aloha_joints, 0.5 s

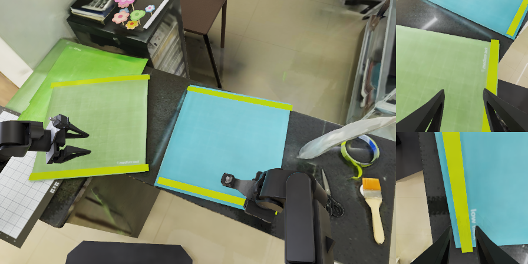R joints -2 64 7 -77 -27 76 44, 280 -500 38, 3 12 -99, 94 -33 -2, 30. L joints 23 -9 -30 90 32 -39 -64, 413 -34 84, 23 -67 -70, -94 -33 1, 50. Camera 148 -394 721, 44 7 -90, 5 -100 -5
[0.403, -0.159, -0.523, 1.562, 0.558, -0.675, -1.120, 0.50, -0.037, 1.118, 0.126, -1.348, -0.479, 1.319, 0.770, 0.30]

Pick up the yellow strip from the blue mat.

[0.433, -0.132, -0.547, 1.537, 0.566, -0.690, -1.130, 0.50, -0.109, 1.136, 0.246, -1.378, -0.311, 1.323, 0.676, 0.31]
